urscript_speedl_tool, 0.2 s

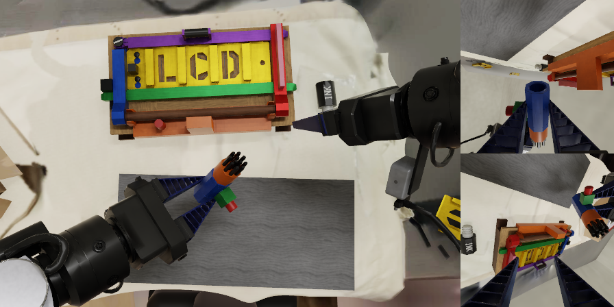R 129 564 100, -57 82 -1, -77 -55 -32, 54. L -20 616 4, 72 55 42, -56 10 82, 32. Camera 749, 3 100 10, 100 -3 0

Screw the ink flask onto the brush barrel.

speedl(in_tool([-0.026, -0.126, 0.056, 0.60, 0.22, 0.25]), a=5) # right
rq_move(121) # right
speedl(in_tool([0.000, 0.000, 0.000, 0.00, 0.00, 0.00]), a=5) # left
rq_move(255) # left
